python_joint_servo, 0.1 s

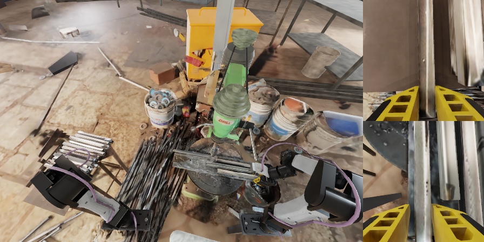R joints -26 92 41 -50 -29 -110, 203 -321 72, 7 51 -86, 99 -15 -1, 26. L joints 59 103 35 6 -9 -16, 150 612 18, 11 47 -87, 97 -22 0, 18. Camera -67 71 870, 62 1 -78, 3 -100 1
right.servo_j([-0.460, 1.601, 0.708, -0.868, -0.506, -1.924])
right.gripper.move(0.026)
left.servo_j([1.034, 1.794, 0.611, 0.098, -0.150, -0.271])
left.gripper.move(0.018)

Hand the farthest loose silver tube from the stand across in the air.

right.servo_j([-0.455, 1.575, 0.732, -0.909, -0.491, -1.920])
left.servo_j([1.032, 1.686, 0.650, -0.047, -0.149, -0.269])
left.gripper.move(0.000)
